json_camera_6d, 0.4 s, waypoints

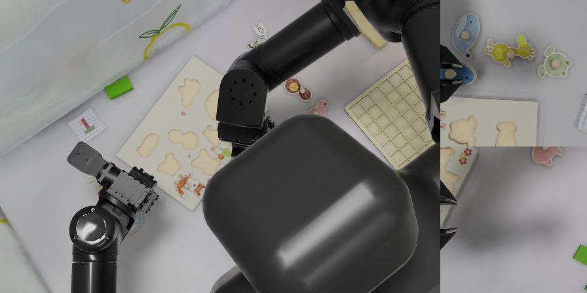R 64 2 1183, 9 17 98, -20 97 -15, 27. L -170 103 1167, -1 16 99, 56 -82 14, 11. Camera 1236, 0 -16 -99
{"right": {"position": [0.064, 0.002, 1.183], "rotation": [0.975, 0.187, -0.118, -0.203, 0.968, -0.148], "gripper": 0.027}, "left": {"position": [-0.170, 0.103, 1.167], "rotation": [-0.829, -0.554, 0.081, 0.559, -0.818, 0.136], "gripper": 0.011}}

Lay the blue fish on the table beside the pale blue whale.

{"right": {"position": [0.014, 0.032, 1.180], "rotation": [0.982, 0.172, -0.082, -0.183, 0.971, -0.153], "gripper": 0.028}, "left": {"position": [-0.168, 0.145, 1.165], "rotation": [-0.990, -0.140, 0.016, 0.140, -0.977, 0.160], "gripper": 0.000}}
